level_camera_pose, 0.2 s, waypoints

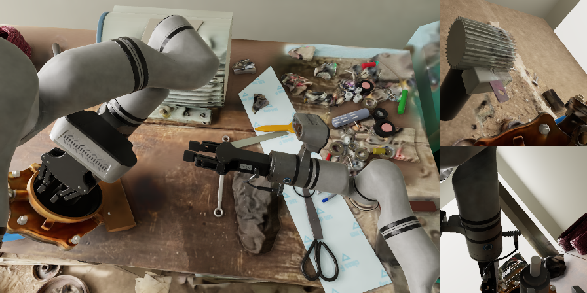R -48 433 237, -98 -7 17, 10 59 80, 38. L -283 432 161, -72 59 -37, -69 -52 50, 19. Camera 648, 0 87 50, 100 0 0
R488608309402493517510559580038 L429608290428559463431448550019

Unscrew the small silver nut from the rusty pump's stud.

R488608309402493518510559580037 L429608290428559463432451554018
